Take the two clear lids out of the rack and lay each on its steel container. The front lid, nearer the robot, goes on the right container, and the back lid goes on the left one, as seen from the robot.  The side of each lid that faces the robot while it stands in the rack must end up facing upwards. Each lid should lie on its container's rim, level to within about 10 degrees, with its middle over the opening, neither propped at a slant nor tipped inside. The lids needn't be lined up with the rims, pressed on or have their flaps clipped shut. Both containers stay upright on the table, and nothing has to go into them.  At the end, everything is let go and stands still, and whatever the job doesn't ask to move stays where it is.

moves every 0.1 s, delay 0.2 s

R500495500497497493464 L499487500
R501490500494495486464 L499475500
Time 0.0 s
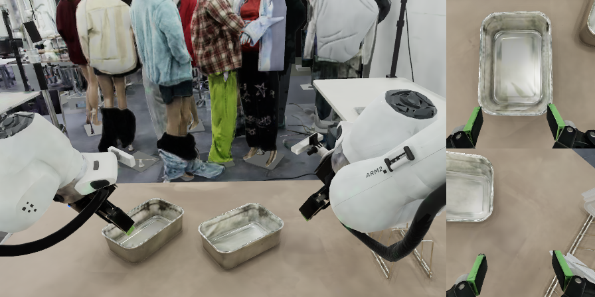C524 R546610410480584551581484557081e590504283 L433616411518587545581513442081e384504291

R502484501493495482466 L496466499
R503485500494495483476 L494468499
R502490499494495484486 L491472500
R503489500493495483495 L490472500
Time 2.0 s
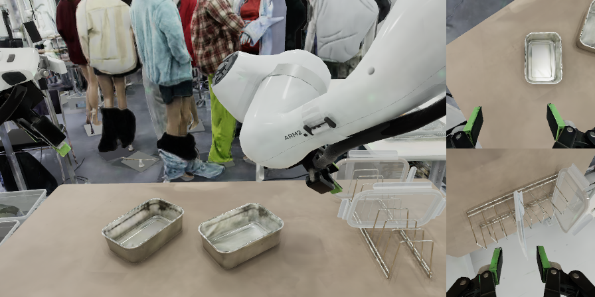C524 R553591407563575521513463592044e579506300 L409567412518587545581513443081e371509267

R503497499498498495500 L493491500
R501497499498498495500 L494493499
R502497500499499496500 L494494499
R502497500499499496500 L494494500
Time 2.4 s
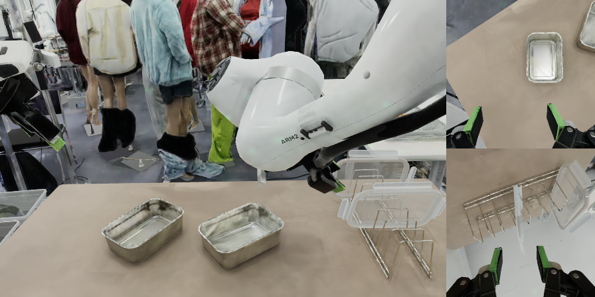C524 R554590407567572521507465594044e579506301 L407564412519587545581513443081e370510266

R502498500499499496500 L494493500
R502498499499499497500 L496496499
L498498499
hold
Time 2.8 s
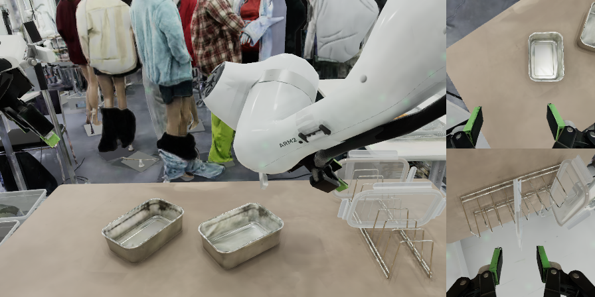C524 R555590407570568521504467594044e578506302 L405562412519587545581513443081e370510266

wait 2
R511510504
R521520507
R525526509
R520521507
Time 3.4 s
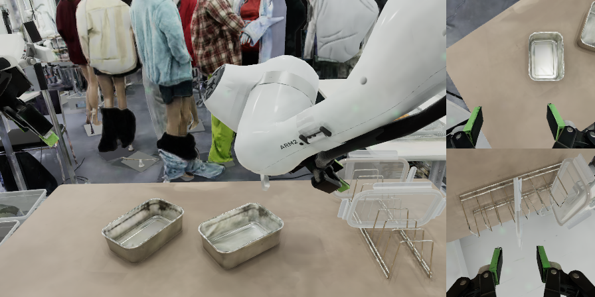C524 R558591407571568521504467594044e579506303 L405561412518587545581513443081e370510266

R513515504
R512513504
R511511504
R507508503
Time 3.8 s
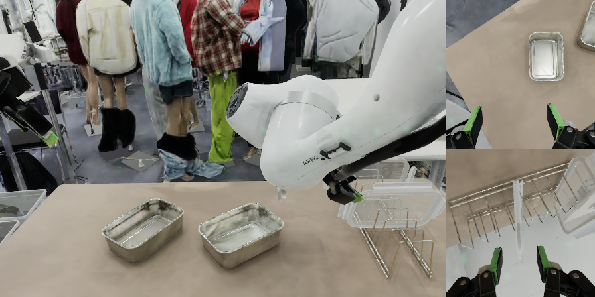C524 R566599409571568521504467594044e580506304 L405561412518587545581513443081e370510265

R505506502
R504506502
R506507503
R505507503
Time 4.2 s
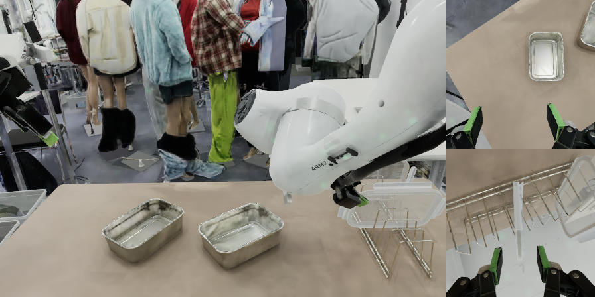C524 R568602410571568521504467594044e580506304 L405561412518587545581513443081e370510265

R505506503
R504506502
R503504502500500500460
R501502501500500500460
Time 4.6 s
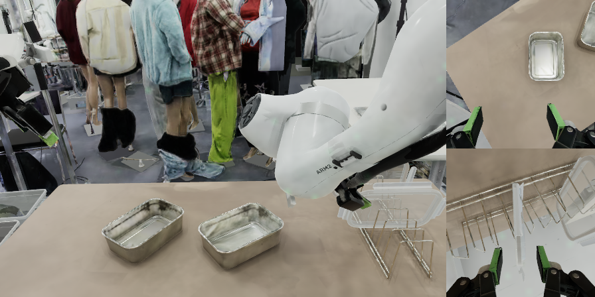C524 R571604411571568521504467594044e581506305 L405561412518587545581513443081e370510265

R500500501500500500460
R500500500500500500468
R500501500500500500478
R500501500500500500487
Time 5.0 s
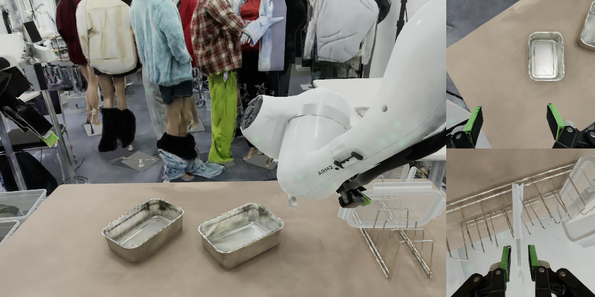C524 R571605411571568521504467594017e581506305 L405561412518587545581513443081e370510265

R500501500500500500490
R500501500500500500490
R500501500500500500490
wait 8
R500482500
R500463500
R500442499
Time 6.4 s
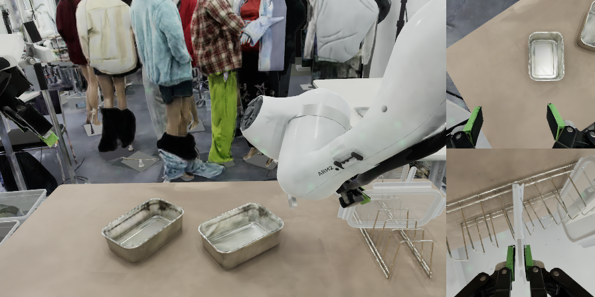C524 R571605411571568521503467594010e581506304 L405561412518587545581513443081e370510265

R500438498
R499448498498498496490
R499455498496495493490
R492471497495491489490
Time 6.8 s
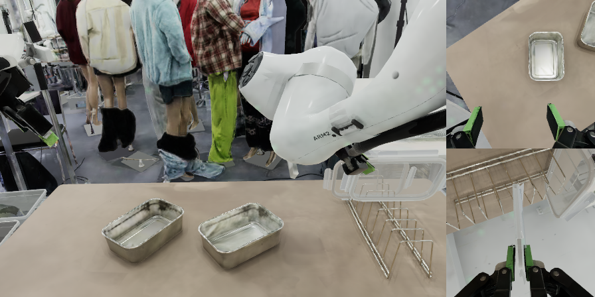C524 R571584412571567522502467594010e581505297 L405561412518587545581513443081e370510265

R487480495494489487490
R483491494494488485490
R482494494494489485490
R482497496494489486490
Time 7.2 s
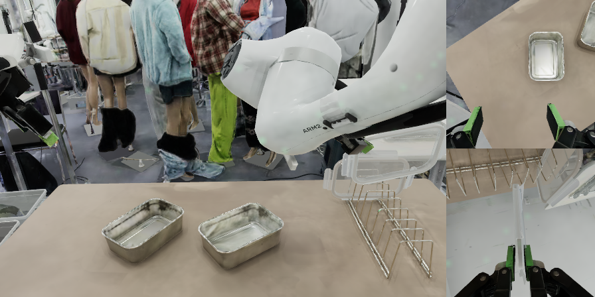C524 R567573410577557527485476596010e580505296 L405561412518587545581513443081e370510265

R482499495493488486490
R483500495494488485490
R484500494494488485490
R483501495494488485490
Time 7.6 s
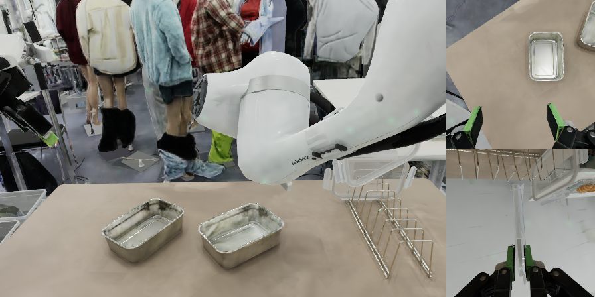C524 R559574409582544536464490593010e578505298 L405561412518587545581513443081e370510265

R484501496494489486490
R485501496494489485490
R484502495494488485490
R483502495494488486490
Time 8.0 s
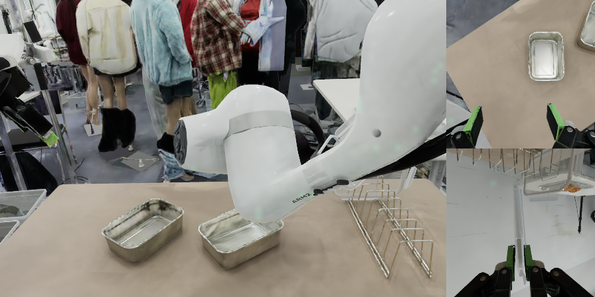C524 R552575407583530548448508585010e576506299 L405561412518587545581513443081e370510265

R484502495494488486490
R484501496494488486490
R484502496495488485490
R484502496495488486490
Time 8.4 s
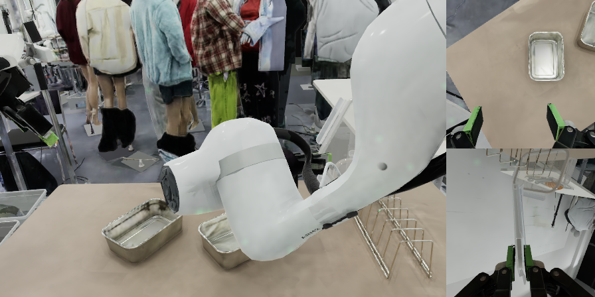C524 R545577405578519560437528573010e575506299 L405561412518587545581513443081e370510265

R484502496494488486490
R484502496494488486490
R485500496494488485490
R484501495494488485490
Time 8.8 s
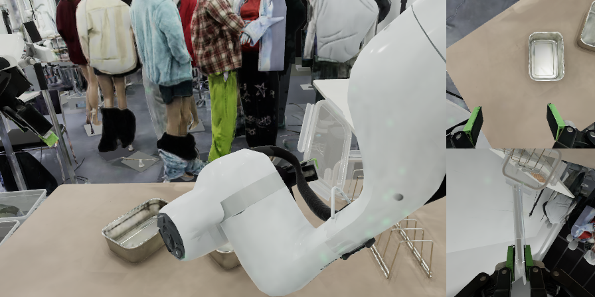C524 R538580403569510572433547557010e574506298 L405561412518587545581513443081e370510265

R485502496494488486490
R484502496495488486490
R485503496495488486490
R484503496494488486490
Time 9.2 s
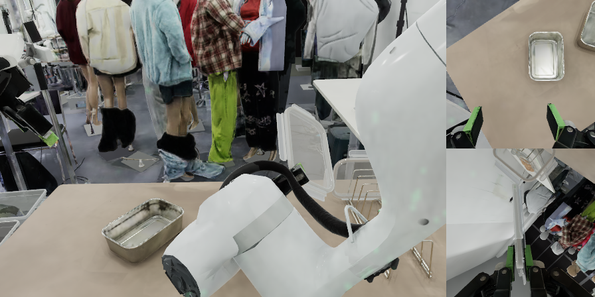C524 R531582402556504583436566540010e574506295 L405561412518587545581513443081e370510265

R485504496494488486490
R485503496494488486490
R485506496495488486490
R485506496495488486490
